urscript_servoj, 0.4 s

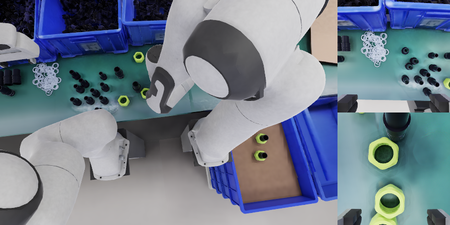R joints 41 2 -1 -174 -1 175 7, 224 -42 69, 0 -1 -100, 98 -19 0, 73. L joints 15 -38 19 -157 14 120 67, 279 424 303, 0 0 -100, 2 -100 0, 78. Camera -81 -36 865, 22 -3 -97, -12 -99 0
servoj([0.7216, 0.0300, -0.0259, -3.0303, -0.0098, 3.0517, 0.1153]) # right
rq_move(16) # right
servoj([0.2646, -0.6548, 0.3379, -2.7436, 0.2396, 2.1031, 1.1728]) # left
rq_move(0) # left

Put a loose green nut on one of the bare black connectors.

servoj([0.7252, 0.0245, -0.0189, -3.0476, -0.0066, 3.0755, 0.1269]) # right
rq_move(14) # right
